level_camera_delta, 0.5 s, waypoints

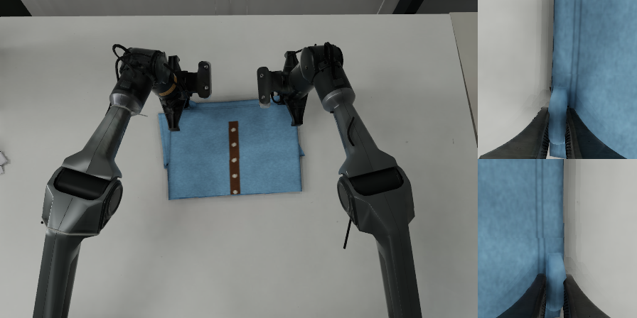R 102 866 454, -21 96 17, -7 -18 98, 12. L -125 865 441, 19 97 15, 3 15 -99, 12. Camera 891, 0 94 33, 100 0 0

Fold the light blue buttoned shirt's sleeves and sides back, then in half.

R499502500500500499488 L499502501501500501488
